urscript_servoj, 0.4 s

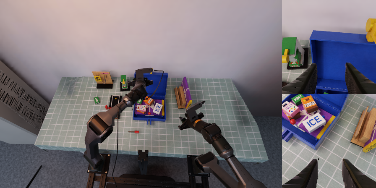R joints 24 46 -36 1 41 -7, 213 -192 223, 60 30 -74, 51 -86 6, 29. L joints -40 108 -92 44 46 -68, 452 54 237, 76 3 -65, 6 -100 2, 34. Camera -126 20 1053, 50 3 -86, 2 -100 -2
servoj([0.4153, 0.8025, -0.6292, 0.0152, 0.7208, -0.1296]) # right
rq_move(179) # right
servoj([-0.6984, 1.8906, -1.6099, 0.7705, 0.8063, -1.1875]) # left
rq_move(168) # left

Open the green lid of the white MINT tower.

rq_move(177) # right
servoj([-0.5663, 1.8095, -1.3821, 0.7919, 0.6468, -1.2047]) # left
rq_move(166) # left
